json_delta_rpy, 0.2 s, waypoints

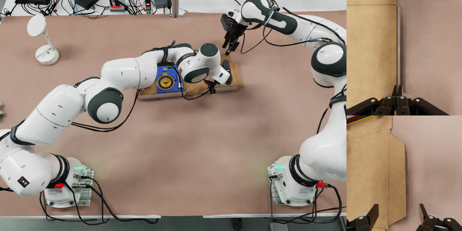R 667 -279 53, -32 31 -89, 95 7 -32, 70. L 429 -183 33, 1 -17 -99, -100 -9 1, 4. Camera -91 14 1037, 34 1 -94, 0 -100 -1

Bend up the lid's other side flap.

{"right": {"position": {"x": 3.8, "y": 4.2, "z": -4.8}, "rotation": {"roll": 0.3, "pitch": -0.3, "yaw": 0.5}}, "left": {"position": {"x": 0.0, "y": 0.0, "z": 0.1}, "grip": 0.00}}
